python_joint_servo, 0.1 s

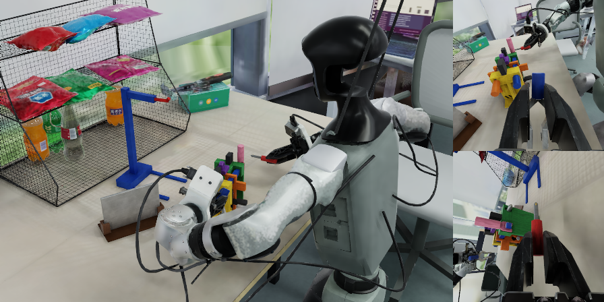R joints 18 -61 -1 -21 111 24 14, 240 -155 77, 72 62 -30, 7 -49 -87, 13. L joints -16 92 -42 -1 -71 -45 -68, 196 139 147, 7 -97 -22, -98 -3 -18, 14. Camera -261 819 710, 48 -73 -49, -84 -55 0
right.servo_j([0.318, -1.061, -0.023, -0.366, 1.945, 0.418, 0.237])
right.gripper.move(0.013)
left.servo_j([-0.275, 1.611, -0.729, -0.015, -1.245, -0.792, -1.195])
left.gripper.move(0.014)

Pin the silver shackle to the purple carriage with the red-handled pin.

right.servo_j([0.459, -0.905, -0.120, -0.499, 1.888, 0.437, 0.274])
right.gripper.move(0.000)
left.servo_j([-0.321, 1.566, -0.710, -0.101, -1.291, -0.743, -1.127])
left.gripper.move(0.000)
